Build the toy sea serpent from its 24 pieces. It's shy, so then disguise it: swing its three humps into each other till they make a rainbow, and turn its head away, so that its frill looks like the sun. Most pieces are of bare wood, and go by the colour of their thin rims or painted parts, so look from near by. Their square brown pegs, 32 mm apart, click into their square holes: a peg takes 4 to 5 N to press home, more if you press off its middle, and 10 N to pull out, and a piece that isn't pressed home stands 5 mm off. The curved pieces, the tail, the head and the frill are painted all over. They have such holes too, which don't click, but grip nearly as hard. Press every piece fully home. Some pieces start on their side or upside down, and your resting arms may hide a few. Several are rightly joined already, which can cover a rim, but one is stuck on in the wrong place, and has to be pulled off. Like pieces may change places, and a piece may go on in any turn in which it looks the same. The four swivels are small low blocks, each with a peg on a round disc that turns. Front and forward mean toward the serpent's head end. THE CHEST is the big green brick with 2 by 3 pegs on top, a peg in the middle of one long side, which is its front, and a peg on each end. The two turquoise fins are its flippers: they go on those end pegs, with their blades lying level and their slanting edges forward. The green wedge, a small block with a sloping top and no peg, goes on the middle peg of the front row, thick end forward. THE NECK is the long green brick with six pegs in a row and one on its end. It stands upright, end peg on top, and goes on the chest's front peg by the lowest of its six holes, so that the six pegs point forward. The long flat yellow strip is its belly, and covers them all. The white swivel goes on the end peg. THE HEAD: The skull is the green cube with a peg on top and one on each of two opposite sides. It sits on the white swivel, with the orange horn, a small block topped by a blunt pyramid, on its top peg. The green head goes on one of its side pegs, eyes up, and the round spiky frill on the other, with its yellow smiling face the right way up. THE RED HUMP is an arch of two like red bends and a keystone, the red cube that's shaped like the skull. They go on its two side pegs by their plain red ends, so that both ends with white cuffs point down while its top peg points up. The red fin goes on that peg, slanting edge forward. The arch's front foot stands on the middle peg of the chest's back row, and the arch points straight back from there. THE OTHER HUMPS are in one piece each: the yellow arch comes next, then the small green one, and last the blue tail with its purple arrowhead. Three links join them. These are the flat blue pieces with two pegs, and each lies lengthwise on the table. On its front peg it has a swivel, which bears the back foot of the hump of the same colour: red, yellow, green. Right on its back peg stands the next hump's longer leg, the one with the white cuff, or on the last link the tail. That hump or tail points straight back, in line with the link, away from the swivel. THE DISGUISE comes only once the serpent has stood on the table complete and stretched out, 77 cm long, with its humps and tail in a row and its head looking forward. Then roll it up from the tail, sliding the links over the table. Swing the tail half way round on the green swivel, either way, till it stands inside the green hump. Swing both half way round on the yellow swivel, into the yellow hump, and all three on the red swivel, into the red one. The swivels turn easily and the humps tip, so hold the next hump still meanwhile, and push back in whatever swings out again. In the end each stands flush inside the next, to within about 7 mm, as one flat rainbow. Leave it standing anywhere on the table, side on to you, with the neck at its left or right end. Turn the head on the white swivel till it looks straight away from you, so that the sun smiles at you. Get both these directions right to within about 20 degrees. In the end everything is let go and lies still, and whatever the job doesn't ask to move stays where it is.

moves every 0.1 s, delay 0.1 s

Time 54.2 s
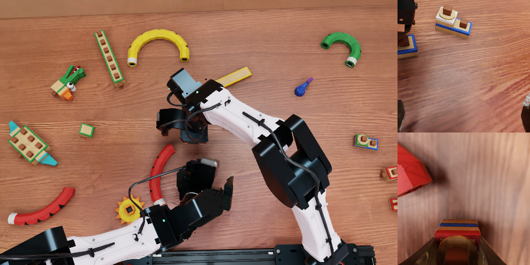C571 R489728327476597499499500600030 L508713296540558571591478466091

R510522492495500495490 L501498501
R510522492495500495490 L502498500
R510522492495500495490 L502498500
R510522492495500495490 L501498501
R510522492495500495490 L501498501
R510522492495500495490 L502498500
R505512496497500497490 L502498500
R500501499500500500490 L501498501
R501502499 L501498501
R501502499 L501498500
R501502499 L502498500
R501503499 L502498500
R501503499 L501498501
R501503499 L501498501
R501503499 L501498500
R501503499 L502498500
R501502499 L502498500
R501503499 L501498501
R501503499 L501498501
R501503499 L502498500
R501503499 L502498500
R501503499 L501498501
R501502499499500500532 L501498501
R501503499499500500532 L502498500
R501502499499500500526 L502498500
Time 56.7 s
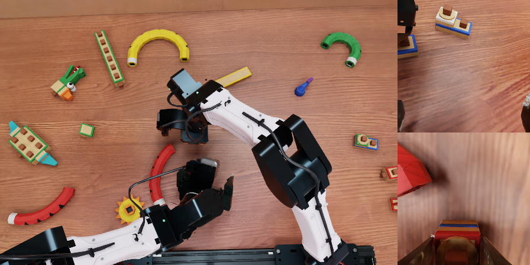C571 R489728326476597499499501600060 L508713296540558571591478466091

L501498501
L501498501
L501498500
L502498500
R500485503502500502500 L502498500
R499470506504500503500 L501498501
R499467506504500504500 L501498501
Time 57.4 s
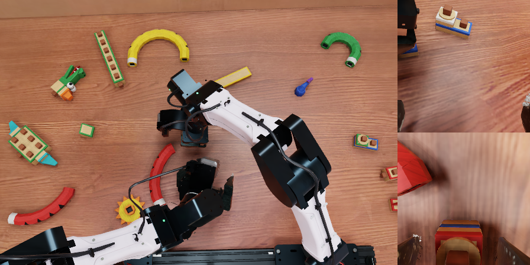C571 R489729326476597499499501600061 L508713296540558571591478466091

R496453511507500506500 L501498500
R493438516510500508500 L502498500
R491437518511500509500 L501498501
R497434520509505509500 L501498501
